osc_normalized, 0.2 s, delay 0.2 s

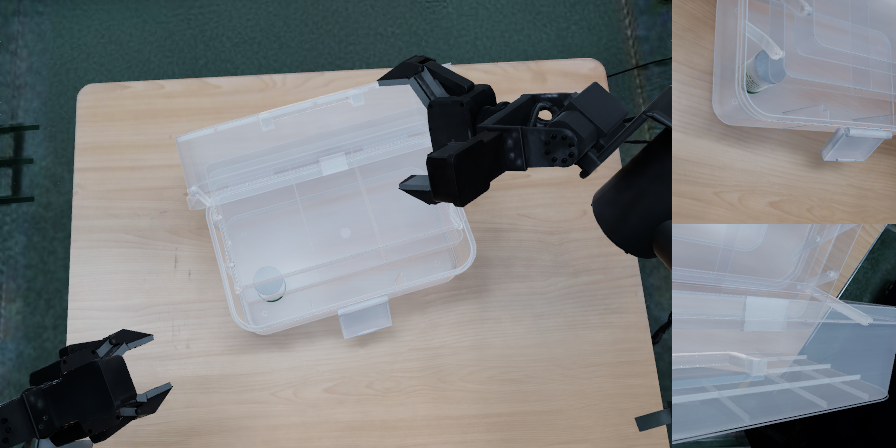R 433 -55 265, 27 75 -60, 79 18 59, 107. L 206 215 180, 32 -51 -80, -93 -33 -16, 49. Camera 149 11 965, 26 -1 -97, -5 -100 0

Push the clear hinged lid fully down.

[-0.179, -0.046, -0.097, 0.065, -0.247, -0.007, -1.00, 0.000, 0.000, 0.000, 0.000, 0.000, 0.000, 0.05]
